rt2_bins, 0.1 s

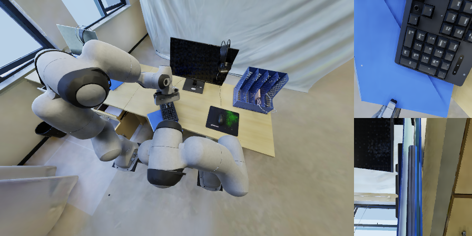R 168 45 17, 96 29 -1, -1 -3 -100, 13. L 352 75 200, -47 -11 -88, 61 -76 -22, 0. Camera -90 -80 867, 46 9 -88, 19 -98 0

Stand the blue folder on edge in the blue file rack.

0 120 124 134 125 133 127 255 128 128 128 128 128 128 255
